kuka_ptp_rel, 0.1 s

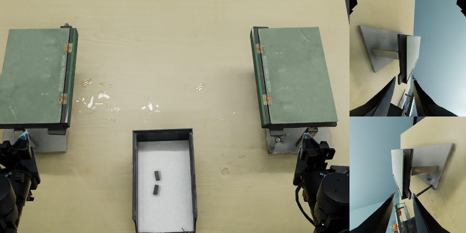R joints 4 41 17 4 3 91, 297 -291 143, 93 1 -36, -37 0 -93, 35. L joints -7 45 19 5 -7 -93, 308 282 145, 93 1 -36, 36 0 93, 35. Camera 2 -23 958, 41 0 -91, -2 -100 -1

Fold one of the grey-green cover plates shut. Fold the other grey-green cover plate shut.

END
